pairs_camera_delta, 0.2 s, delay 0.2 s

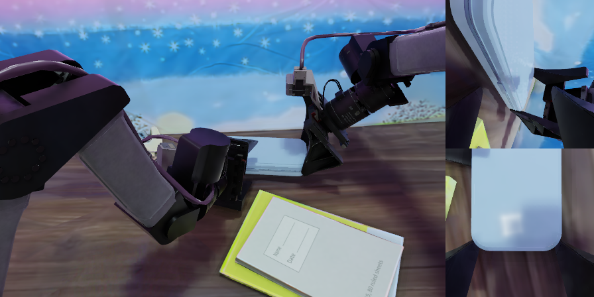R 157 11 742, -73 49 47, 13 -58 80, 86. L 43 27 707, 30 -30 91, 11 -93 -34, 78. Camera 532, 0 -75 -66

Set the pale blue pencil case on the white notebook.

R: position x=-4 y=-12 z=+9 rotation rx=-6.3 ry=-1.9 rz=+2.0 grip=-11 | L: position x=-1 y=-2 z=-3 rotation rx=-0.9 ry=-1.0 rz=+1.0 grip=+2
